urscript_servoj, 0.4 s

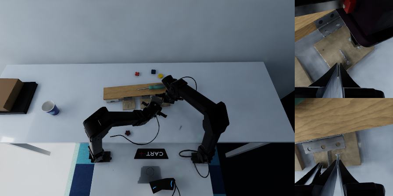R joints 29 103 80 -53 -4 35, 325 -98 41, 16 17 -97, -6 -98 -19, 3. L joints -58 104 53 14 -18 -13, 309 -53 21, 68 -44 -59, -55 -83 -2, 3. Camera -145 6 933, 49 1 -87, 1 -100 -1
servoj([0.5054, 1.8004, 1.3954, -0.9263, -0.0691, 0.6143]) # right
rq_move(245) # right
servoj([-1.0073, 1.8237, 0.9218, 0.2505, -0.3136, -0.2210]) # left
rq_move(247) # left

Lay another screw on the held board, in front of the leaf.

servoj([0.5036, 1.8184, 1.3727, -0.8772, -0.0795, 0.6097]) # right
rq_move(252) # right
rq_move(250) # left
